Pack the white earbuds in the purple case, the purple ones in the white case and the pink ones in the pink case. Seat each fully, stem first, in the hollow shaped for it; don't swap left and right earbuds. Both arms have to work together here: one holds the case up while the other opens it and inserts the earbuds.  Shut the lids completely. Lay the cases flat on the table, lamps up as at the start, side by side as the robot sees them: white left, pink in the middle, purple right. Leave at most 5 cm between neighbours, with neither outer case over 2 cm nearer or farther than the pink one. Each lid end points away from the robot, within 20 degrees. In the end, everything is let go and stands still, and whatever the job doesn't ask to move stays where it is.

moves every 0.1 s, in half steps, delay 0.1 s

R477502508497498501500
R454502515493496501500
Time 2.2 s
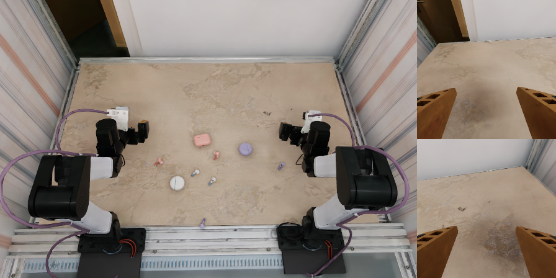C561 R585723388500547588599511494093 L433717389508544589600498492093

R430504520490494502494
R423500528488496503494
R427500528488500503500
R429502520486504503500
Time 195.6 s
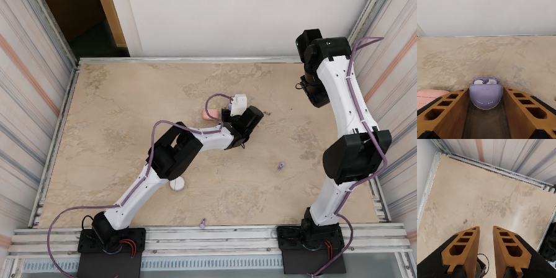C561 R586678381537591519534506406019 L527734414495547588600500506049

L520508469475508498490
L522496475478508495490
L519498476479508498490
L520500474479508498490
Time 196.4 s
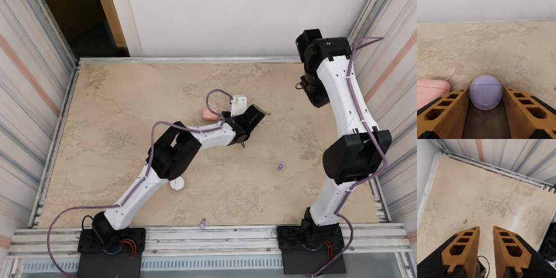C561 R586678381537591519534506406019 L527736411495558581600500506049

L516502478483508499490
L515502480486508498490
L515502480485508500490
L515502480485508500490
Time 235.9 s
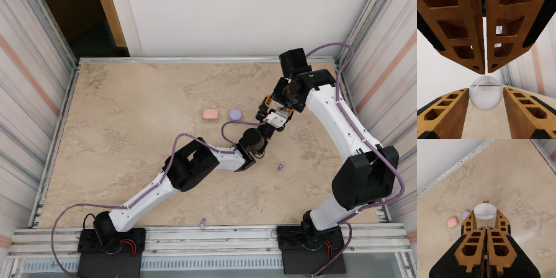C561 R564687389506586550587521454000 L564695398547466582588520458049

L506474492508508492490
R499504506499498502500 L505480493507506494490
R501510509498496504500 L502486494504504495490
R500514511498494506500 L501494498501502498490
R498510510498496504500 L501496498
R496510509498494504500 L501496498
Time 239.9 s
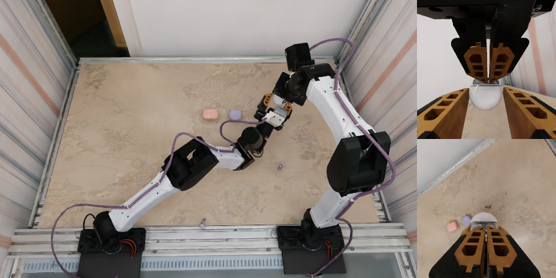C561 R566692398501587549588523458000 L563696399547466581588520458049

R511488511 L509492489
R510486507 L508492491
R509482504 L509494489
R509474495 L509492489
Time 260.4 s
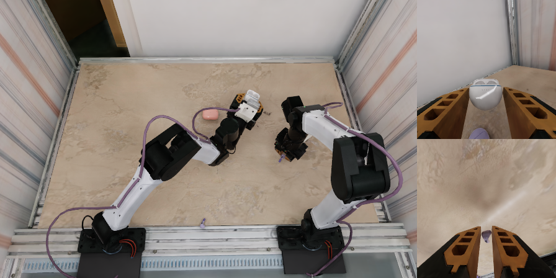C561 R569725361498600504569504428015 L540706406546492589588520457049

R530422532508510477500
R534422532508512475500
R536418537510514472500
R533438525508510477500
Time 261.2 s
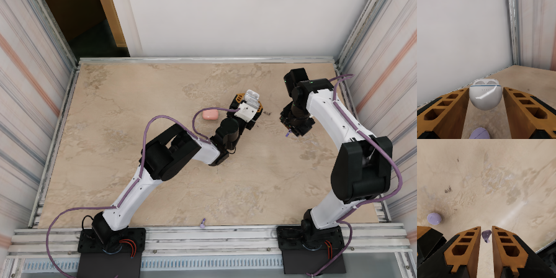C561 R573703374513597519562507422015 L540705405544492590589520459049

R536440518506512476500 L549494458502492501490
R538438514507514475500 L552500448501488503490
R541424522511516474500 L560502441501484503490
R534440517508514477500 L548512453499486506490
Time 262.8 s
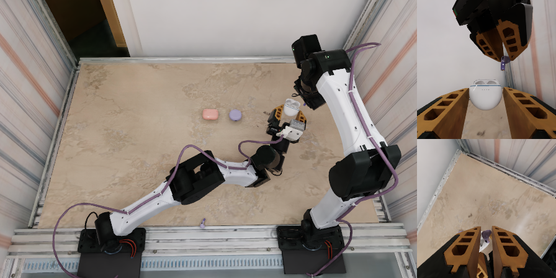C561 R581676381533588534550514415015 L568686381532464587595515471049

R514502504498502490500 L525550476506502511490
R513510501498502490500 L520556483501502513490
R512510503498502490500 L521556487501502513490
R511514500498502490500 L522560485499502513490
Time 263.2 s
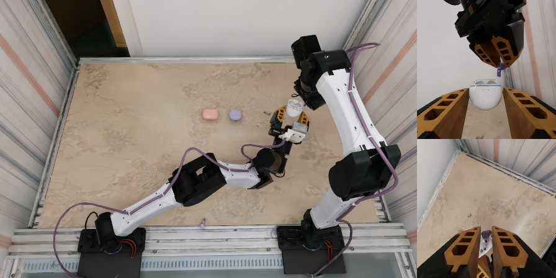C561 R581677380534588533550513414015 L568684379532461586595515472049

R511512500499502491500 L521560487499502513490
R510510502500502489500 L523560488498502514490
R511508505504502491500 L523560486498502514490
R509504508506502492500 L523560488498502514490
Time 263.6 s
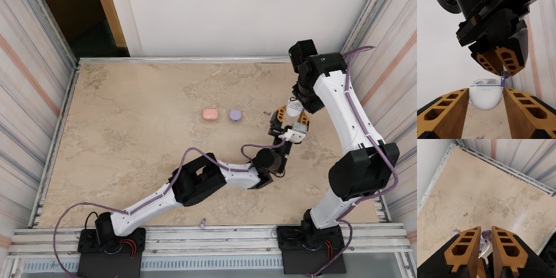C561 R580680379535589530550509414015 L568684379532461586595515472049

R510502507506504492500 L523560488498502514490
R508496506505502493500 L523556486499504513490
R509494504505502493500 L523554486499504513490
R509494504505502493500 L523554486499504513490
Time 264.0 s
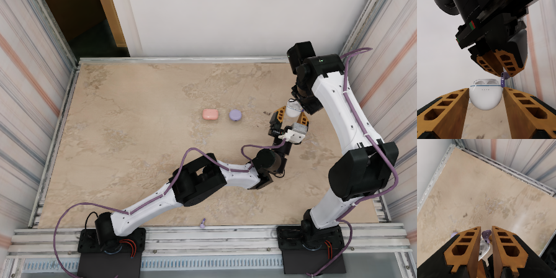C561 R580681379535589530550509414015 L568685380532461587595516473049

R509494504505502493500 L523554486499504513490
R510492502505502493500 L523554486499504513490
R508492501505502493500 L523554486499504513490
R508490501505502493500 L523550486500504511490
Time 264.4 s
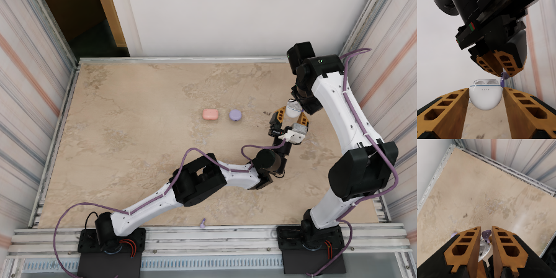C561 R581682379536588530550509414015 L568687379532462587595517473049

R507488503505500493500 L521542487500504511490
R509488504505502493500 L513522490499502506490
R511488505505502493500 L506502496
R511488505505502493500 L504498502
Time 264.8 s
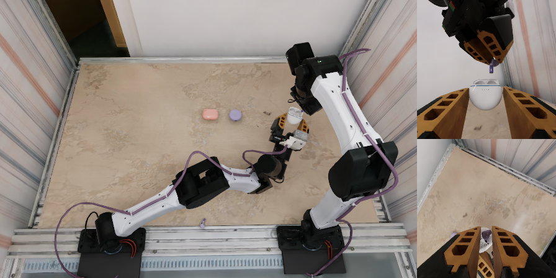C561 R580682379536588530550509414015 L570692378534463587594520471049

R511488505505502493500 L504498502
R511488505505502493500 L504498502
R511488505505502493500 L504498502
R511488505505502493500
R509488504504500495500
R507490503
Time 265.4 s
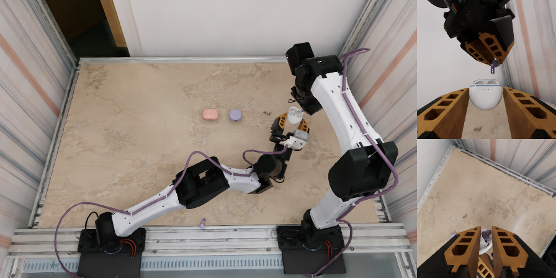C561 R581682379537588530550509414015 L571692378534463587594520472049

R503490503
R503492503
R503492503 L504504502
R503492503 L504504502
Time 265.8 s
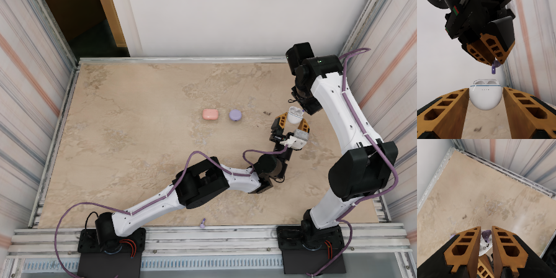C561 R581682379538587530550508414015 L571691378534463586594520472049

R503492503 L502504501
R503492503 L502506501
R503492503 L502506501
R501492503 L502506501
R499494502 L502506501
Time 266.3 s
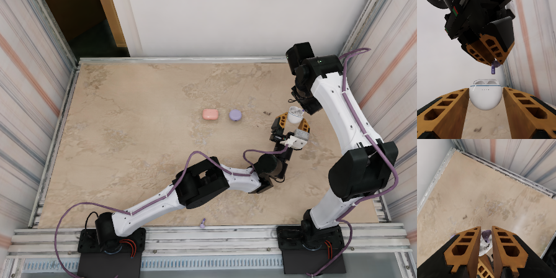C561 R581681380538587531550509414015 L571691378534463586594520472049

R499494502 L502506501
R500496500 L502506501
R502496501 L503506499
R500496500 L503504499
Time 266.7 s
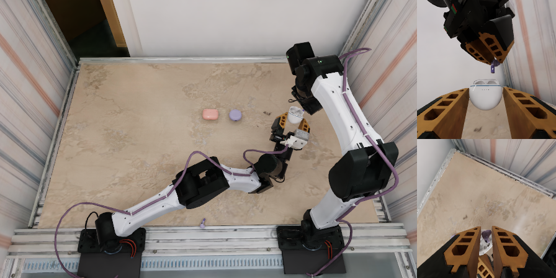C561 R581681380538587531550509414015 L571691378534463587594520472049

L500504500
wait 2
R497506501501500503500
R494514499499502506500
R492522499499502508500
R489532495496504509500
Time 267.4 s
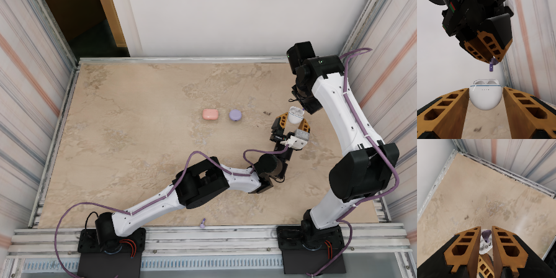C561 R581681380538587533549511414015 L571691378534463586594520471049

R487532494496502509500
R485528494496502509500
R485524494498502510500
R486522492498502510500
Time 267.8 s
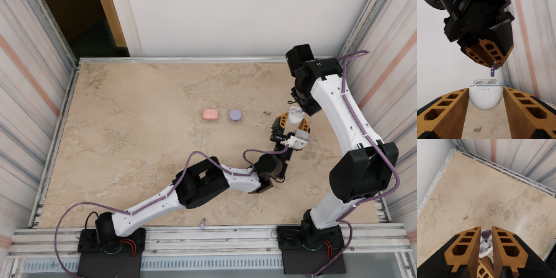C561 R581683380538587532549511414015 L571691378534463586594520471049

R486524492496502509500
R484524491496502509500
R483524493496502509500
R484524491496502509500
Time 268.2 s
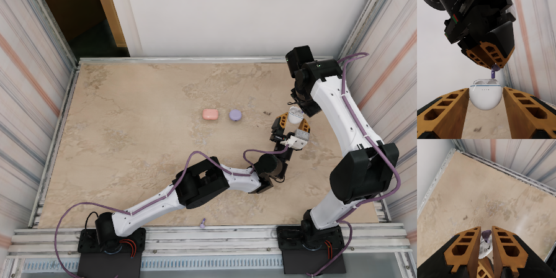C561 R581684380538587532549511413015 L571692378534463586594520471049

R482522492496502509500
R482524490496502509500
R482524492496500509500
R482522490496500509500
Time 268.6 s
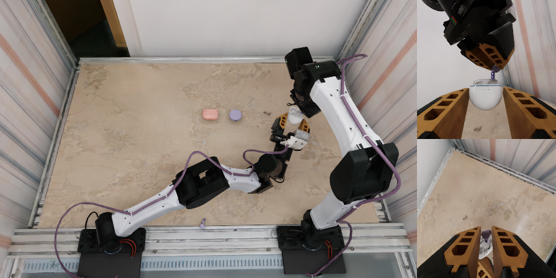C561 R581685379538587532548511413015 L571692378535464586594521471049

R483518493496500509500
R483516493496500509500
R483518493496500509500
R483518493496500509500
R483518493496500509500
R484518491496500509500
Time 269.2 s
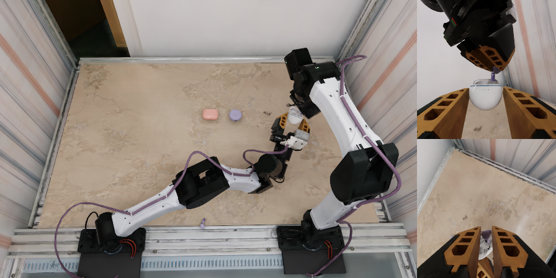C561 R581685379538587532548512413015 L571692378535464586594521471049

R484518491496500509500
R488514493497500507500
R489510495498502506500
R489510495498502506500
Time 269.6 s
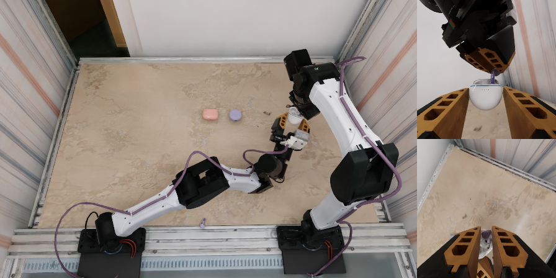C561 R580686379536588532548512413015 L571692378535464586594521471049

R489510495498500506500
R491510496
R491510496
R491510496
R492510494
R492510494
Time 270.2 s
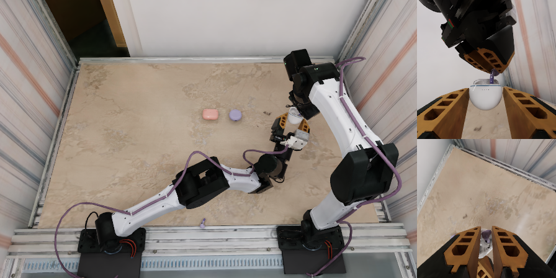C561 R580686379536588532548512413015 L571692378535464586594521471049

R493510495
R493508497
R494506498
R494506498
R494506498
R494506498
R494506498
R495506496
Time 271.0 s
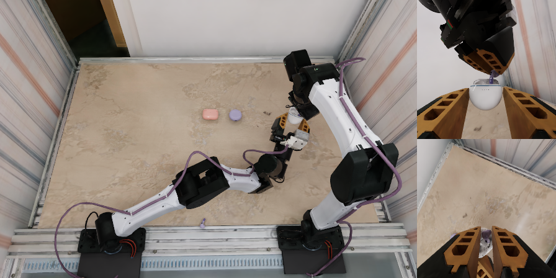C561 R579687379535588532548512413015 L571692378535464586594521471049

R497506497
R497504497
hold
hold
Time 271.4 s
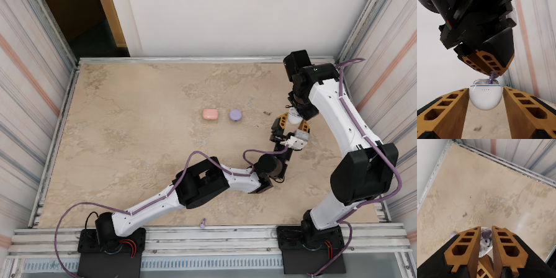C561 R579687379534589531548512413015 L571692378535464586594521471049

R495502496498502499500
R492502492499504497500
R491500492
R493500491
R495502491
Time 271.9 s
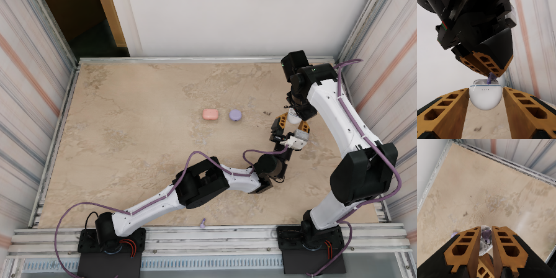C561 R577687378535588532547513413015 L571692378534463586594520471049

R495502491 L503502499
R495502491 L504502500
R493504491 L504504502
R495504491 L504504502
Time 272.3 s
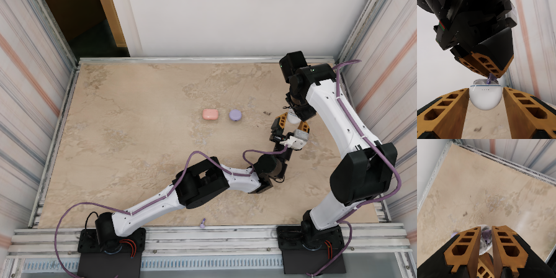C561 R577687378535588531547513412015 L571691378534463586594520472049

R495506491 L504504502
R496506494 L504502500
R496508494 L504502500
R498506495 L504502500
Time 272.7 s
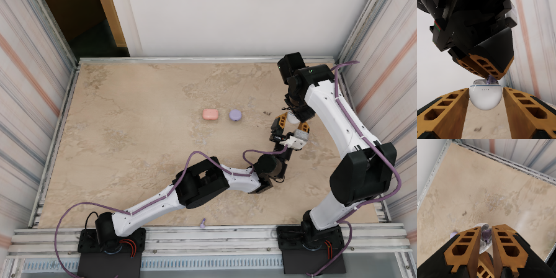C561 R576688377535588531547512412015 L571692378534463586594520472049

R497506497 L504502502
R497506497 L504502502
R499506497 L502504501
R499508497 L503502499
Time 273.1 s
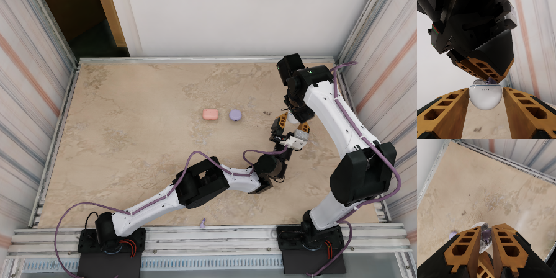C561 R576688377536588531546512412015 L571692378534463586594520471049

R499508497
R499510497
R497512497
R497512497
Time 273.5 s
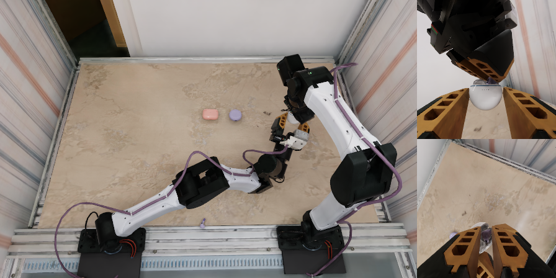C561 R576689377536588531546512412015 L571692378534463586594520471049

R497514497
R495512496
R495510496
R495510496 L500496500
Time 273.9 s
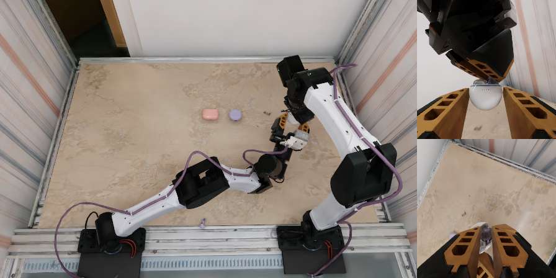C561 R577689377536588532546513412015 L571692378535464587593521471049

R495510496
R495510496 L499496502
R495510496
R495510496 L500496500
R495508496 L500496500
R495506496 L500494500
R495506496 L498492499
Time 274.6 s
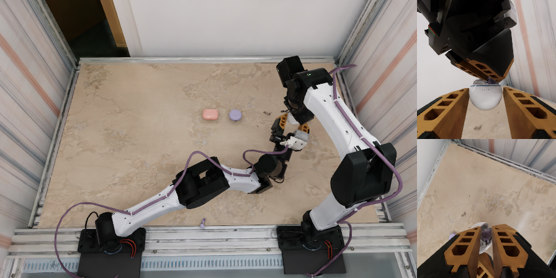C561 R577690377537587532546513412015 L571693378535464587593521472049

R495506496 L500492500
R495506496 L500492500
R495506496 L500492500
R495506496 L500492500
R495506496 L500492500
R495504496 L500492500
R494504498 L500492500
R494504498 L500492500
R496504498 L500492500
R496504498 L500492500
R494504498 L500492500
R494504498 L501494498
R496504498 L501494498
R496504498 L501492498
R494504498 L500492500
R494504498499498502505 L500492500
R496504498499498502505 L500494500
R496504498 L501492498
L499490497
L498490499
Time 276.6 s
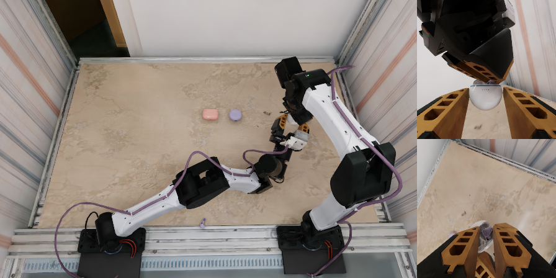C561 R576690377536587532547513413019 L571693378535465587593522471049

L498490499
L498490499
L498490499
L498490499
L499490497
L499490497
L498492499
L498492499
R501494498 L498492499
R499488497 L498492499
R497482497 L498492499
R498476495 L498492499
R499464497 L498492499
R503454499 L498492499
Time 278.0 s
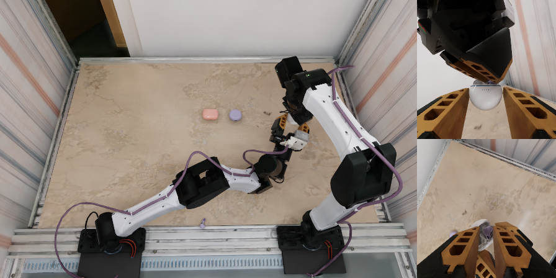C561 R575690377534588532547513413019 L571693378535464587593522471049

R507446503 L498496499
R513446506498502495500 L499498502
R515452506497502492500
R515458506495502491500
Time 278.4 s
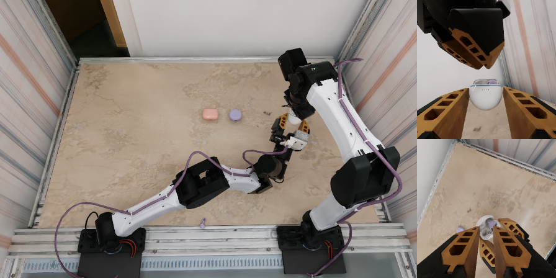C561 R574682377531589535547517413019 L571692377535463586593521471049

R515478504491502490500 L499502502
R516490503491502490500 L499504502
R519500502492502488500 L498504504
R518500503494502489500 L498504504
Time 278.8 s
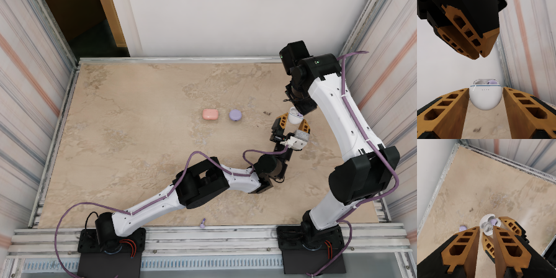C561 R573678377531589534547517413019 L571692377535463586593520471049

R517498507496502489500 L499504502
R517498507498502490500 L499504502
R516498509498502490500 L499504502
R516498509498502490500 L498504504
R516498509498502490500 L499504502
R518498510498502490500 L499504502
R516498509498502490500 L499504502
R516496509498502490500 L499504502
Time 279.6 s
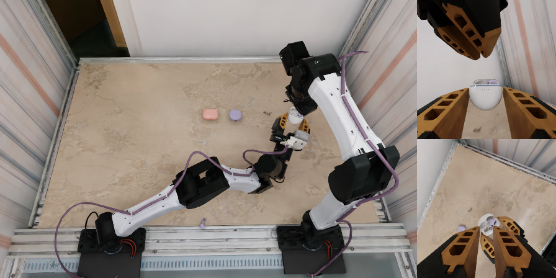C561 R574678377531589533547515413019 L571692377535463586593520471049

R514494508499502491500 L499504502
R514494508499502491500 L499504502
R514496508499502491500 L498504504
R514494508499502491500 L498504504
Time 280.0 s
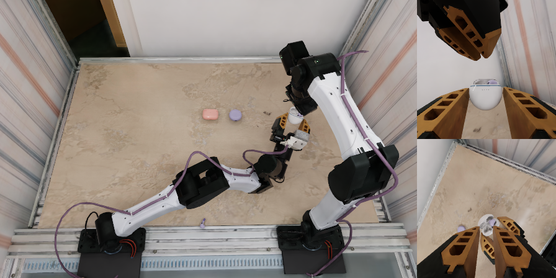C561 R574678377531589532547515413019 L571692377535463586593520471049

R514496508499502491500 L499504502
R514496508499502491500
R514496508499502491500
R514496508499502491500
R514496508499502491500
R515496506499500491500
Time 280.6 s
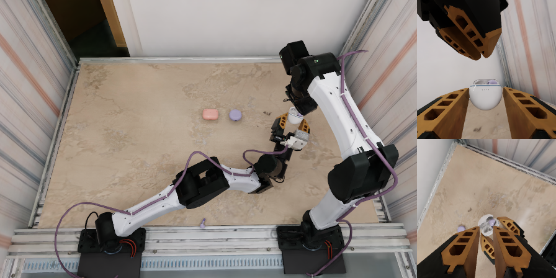C561 R574678377532589532547514413019 L571692378535463586594520471049

R514494504499500491500
R511494500501500494500
R508494501
R506496501
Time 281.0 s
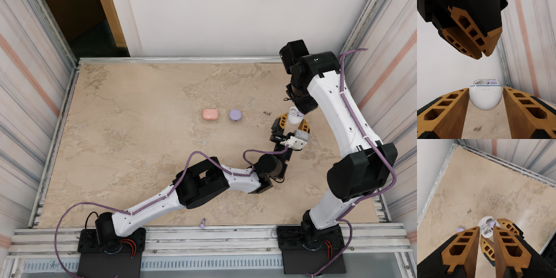C561 R575678378533589532547513413019 L571692378535464586594521471049

R506496501
R532496501500510496500 L489510511492500503490
R558496503502518496500 L478522521484500506490
R582498500500524496500 L461534531476498509490
R590500497498526495500 L446526540472494505490
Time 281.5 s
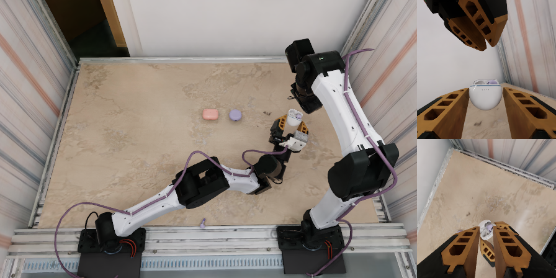C561 R580678378535589529542513410019 L571697378537469588592524470049

R589500495498524495500 L432510552471492501490
R561500495498514495500 L444490544479492493490
R524504499494496493505 L438490549483492493490
R494510504492482494505 L434498552485494494490
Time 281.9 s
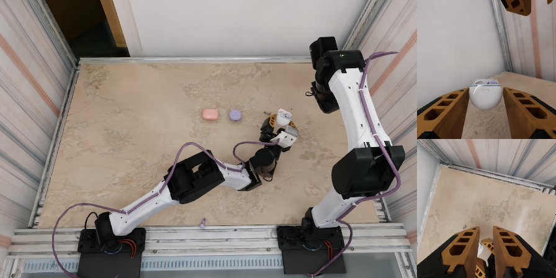C561 R593678377539589523530512405021 L563702384535482592592524469049

R484514506488472493500 L422508560484494497490
R484514506490476493500 L437498551486494496490
R475518507489474495500 L443484556492498492490
R469520506489472495500 L450474555498504490490
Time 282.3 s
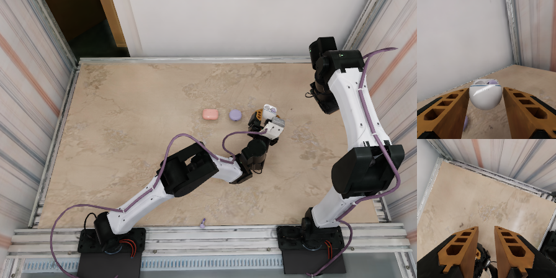C561 R592679377539589524540507408023 L553706393530490595593524474049

R462522508489468495500 L444474561501506492490
R469522506491474496500 L453474549501506494490
R468524508490474498500 L449472552501506492490
R466524507490472498500 L448468550503508493490
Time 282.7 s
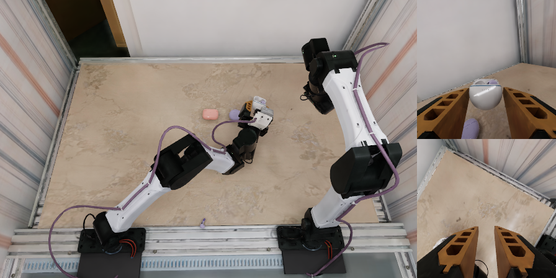C561 R588680377538589524551502414023 L545707402528492596594524474049

R459526509488468497500 L442466554504508491490
R465524507490472498500 L451466542504506491490
R463526506489472500500 L447464543504506491490
R461528505489470500500 L443462541504508491490
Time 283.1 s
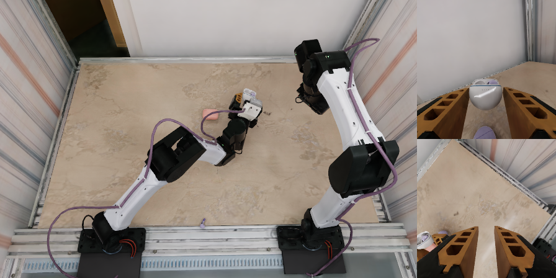C561 R585681378537590524561496421023 L538708410528493596593525474049

R454528506489468500500 L435462546505510489490
R460526507491474501500 L445460537505508489490
R459526509493472501500 L440462538505506489490
R460526507493470501500 L440460533507508490490
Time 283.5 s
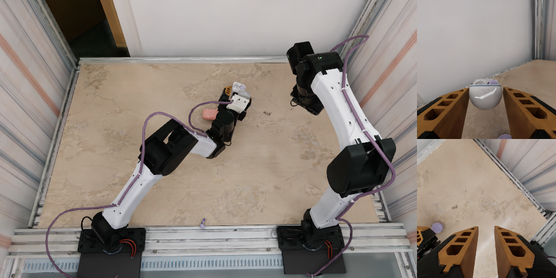C561 R581682378536590524571490430023 L527708419528494596593525474049

R454528506490466502500 L432460536507510490490
R457524508494474504500 L442458529507508488490
R455524509493470501500 L437454530507506488490
R449528507491466501500 L437452525508508486490
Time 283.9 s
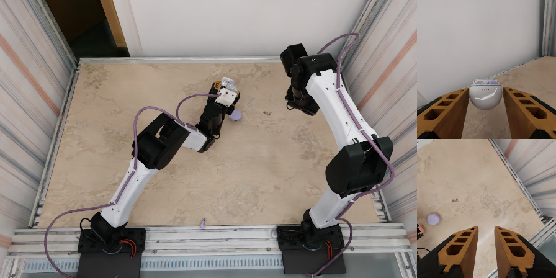C561 R577684378534591524579487440023 L519709425529496596593525473049

R450530505491466501500 L441452521510508487490
R445532502488460502500 L441452521510506487490
R440532503488456502500 L447452517510506487490
R432534501487450499505 L468450504510508487490
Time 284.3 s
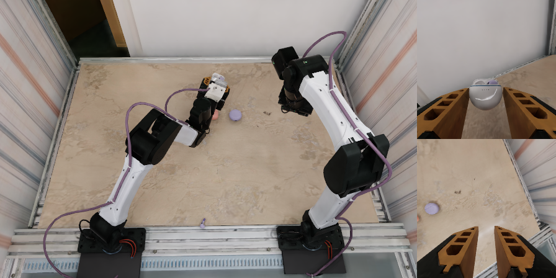C561 R572686378532592525587482454023 L510710430529497596593524473049

R429538498486448498505 L483446495512508488490
R430538496486446498500 L493446491512508488490
R433536495486446498500 L493446491512506488490
R431536492485446500500 L491448490512504488490
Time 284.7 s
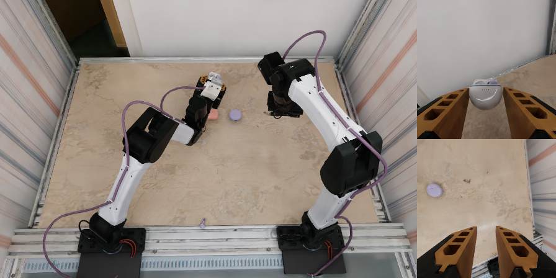C561 R564689377529593525595476479028 L508710431530497595593524471049

R431536492485446500500 L491448492512504488490
R431538488486446498500 L491448492512504488490
R432538486486446498500 L491448492512504488490
R433538484486446498500 L491448492512504488490
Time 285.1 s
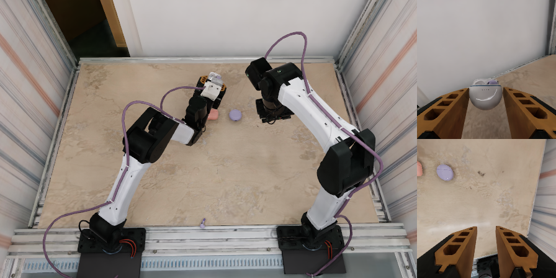C561 R556692375525594525596473506028 L508710431530497595593523471049

R434536482487446499500 L491448492511504489490
R434536481487446499500 L492450494511502489490
R433536478486446498500 L492462499510502491490
R433536478485446500500 L492480499507500494490
